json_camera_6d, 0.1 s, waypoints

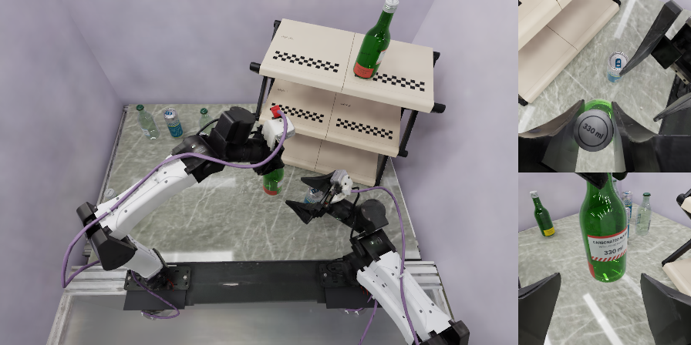R 110 51 793, -84 -53 15, 52 -70 49, 85. L 52 -35 746, 81 -4 58, 37 80 -47, 30. Camera 949, 2 -51 -86
{"right": {"position": [0.110, 0.051, 0.793], "rotation": [0.155, -0.485, -0.861, 0.523, -0.699, 0.488], "gripper": 0.085}, "left": {"position": [0.052, -0.035, 0.746], "rotation": [0.448, -0.594, -0.668, 0.368, 0.803, -0.468], "gripper": 0.030}}

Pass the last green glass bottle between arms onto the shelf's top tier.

{"right": {"position": [0.086, 0.050, 0.799], "rotation": [0.168, -0.422, -0.891, 0.560, -0.703, 0.438], "gripper": 0.085}, "left": {"position": [0.062, -0.048, 0.708], "rotation": [0.392, -0.540, -0.745, 0.321, 0.839, -0.439], "gripper": 0.000}}
